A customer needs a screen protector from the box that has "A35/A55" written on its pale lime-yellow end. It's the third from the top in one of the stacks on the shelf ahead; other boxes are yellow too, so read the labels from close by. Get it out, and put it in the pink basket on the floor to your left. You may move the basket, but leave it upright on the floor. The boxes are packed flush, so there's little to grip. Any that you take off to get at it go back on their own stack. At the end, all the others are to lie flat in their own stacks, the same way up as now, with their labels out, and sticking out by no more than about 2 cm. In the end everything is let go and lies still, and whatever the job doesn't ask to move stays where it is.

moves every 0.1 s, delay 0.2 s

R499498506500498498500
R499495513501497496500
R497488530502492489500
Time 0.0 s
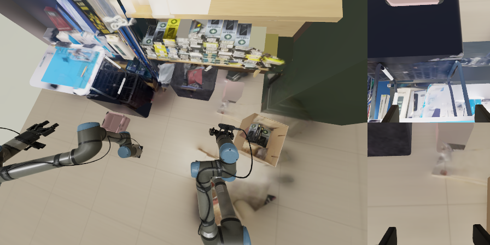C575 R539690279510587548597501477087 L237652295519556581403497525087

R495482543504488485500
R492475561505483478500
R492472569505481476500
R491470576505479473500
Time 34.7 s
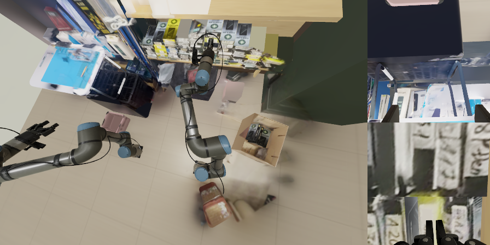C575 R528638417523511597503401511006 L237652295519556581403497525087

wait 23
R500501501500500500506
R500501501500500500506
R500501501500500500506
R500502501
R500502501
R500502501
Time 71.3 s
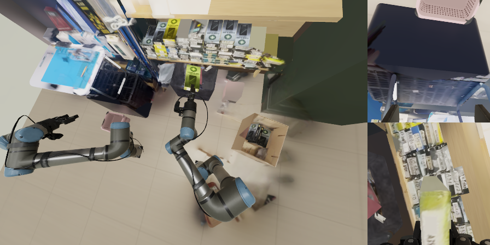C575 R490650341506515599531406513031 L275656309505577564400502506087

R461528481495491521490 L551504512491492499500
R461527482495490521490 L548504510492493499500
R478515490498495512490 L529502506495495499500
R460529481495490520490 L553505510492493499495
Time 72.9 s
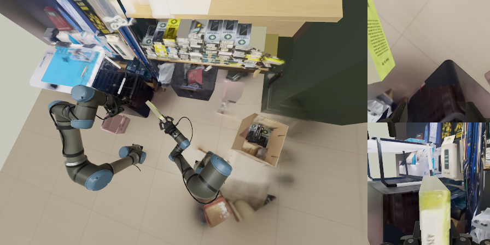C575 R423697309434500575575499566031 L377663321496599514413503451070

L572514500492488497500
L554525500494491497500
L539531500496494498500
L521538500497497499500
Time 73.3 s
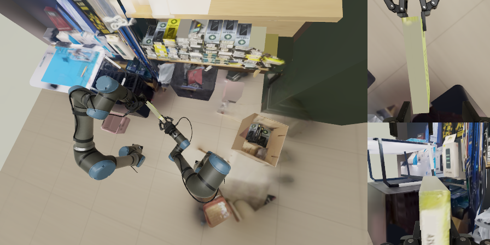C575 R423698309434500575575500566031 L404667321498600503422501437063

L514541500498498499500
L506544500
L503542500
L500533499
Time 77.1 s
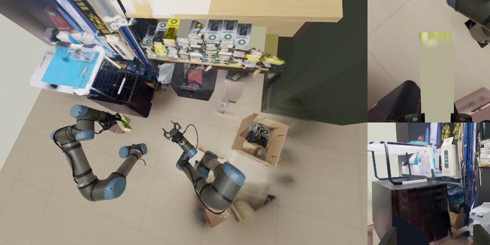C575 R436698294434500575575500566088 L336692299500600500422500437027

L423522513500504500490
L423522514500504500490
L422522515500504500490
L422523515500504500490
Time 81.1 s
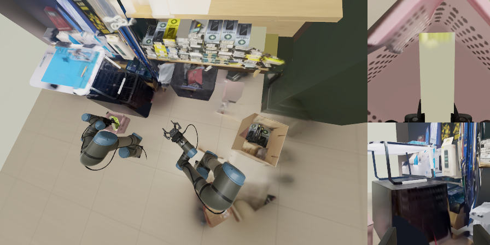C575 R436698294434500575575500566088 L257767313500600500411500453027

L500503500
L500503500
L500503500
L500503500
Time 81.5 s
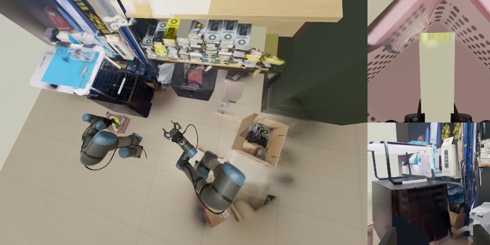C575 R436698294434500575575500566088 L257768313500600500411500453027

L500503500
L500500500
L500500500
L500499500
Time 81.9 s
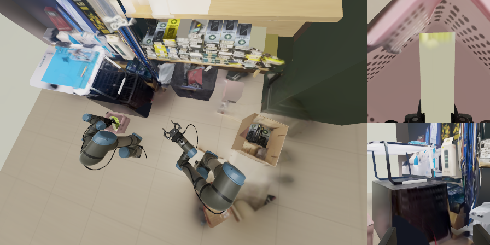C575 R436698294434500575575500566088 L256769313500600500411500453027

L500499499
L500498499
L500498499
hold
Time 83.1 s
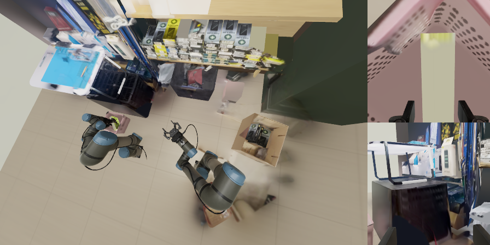C575 R436698294434500575575500566088 L257767313500600500412499453055

L499449500501500500519
L500444500501500500512
L500445500500500500519
L500452501500500500509
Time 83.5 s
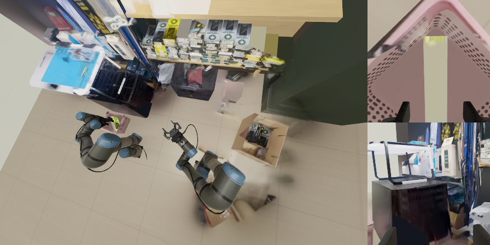C575 R436698294434500575575500566088 L257753313500600500411500453070

L500466500500500500511
L500477500
L500490500
L500496500
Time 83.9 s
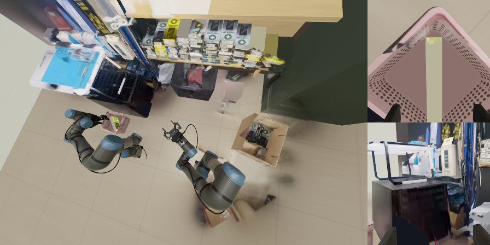C575 R436698294434500575575500566088 L257738313500600500411500453086

hold
hold
hold
hold
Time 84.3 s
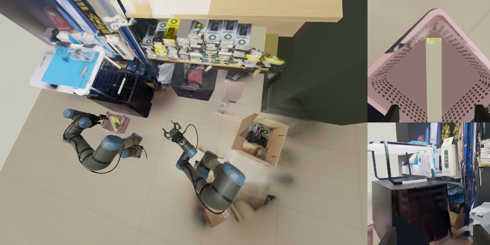C575 R436698294434500575575500566088 L257736313500600500411500453087

hold
hold
hold
hold
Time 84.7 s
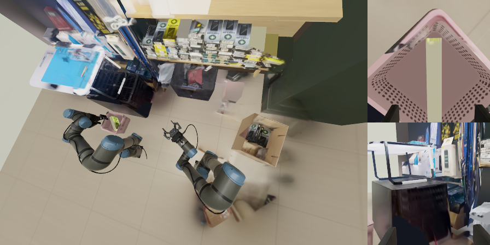C575 R436698294434500575575500566088 L257736313500600500411500453087

hold
hold
hold
hold
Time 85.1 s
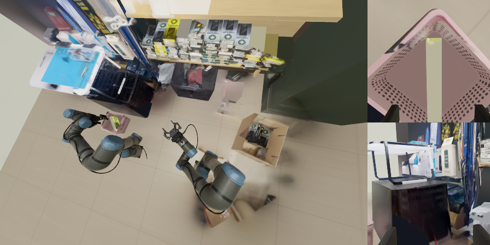C575 R436698294434500575575500566088 L257736313500600500411500453087

hold
hold
hold
hold
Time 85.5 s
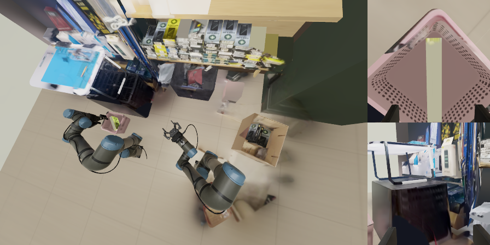C575 R436698294434500575575500566088 L257736313500600500411500453087

done
